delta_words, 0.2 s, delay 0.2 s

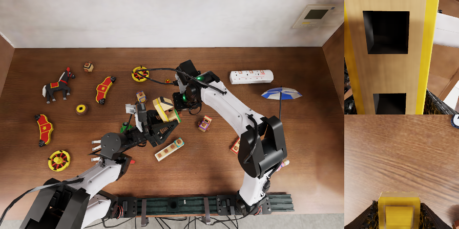R 42 754 358, -27 95 13, 94 23 25, 31. L 8 585 238, 89 -24 39, 23 -50 -84, 53. Camera 860, 1 92 39, 100 -1 0

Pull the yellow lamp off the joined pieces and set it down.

R right 3 down 61 away 2 tipaway 4 ccw 1 tipright 12 close 31 L tipaway 0 close 41
